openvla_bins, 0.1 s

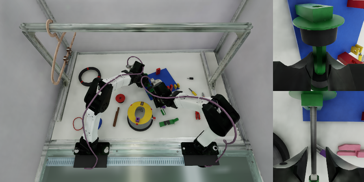R 141 70 1021, -19 -4 98, 92 -37 16, 36. L 74 -53 1089, 41 0 91, 75 -57 -33, 22. Camera 969, -4 -51 -86

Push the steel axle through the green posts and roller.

132 137 125 129 129 128 101 128 128 128 128 128 128 24
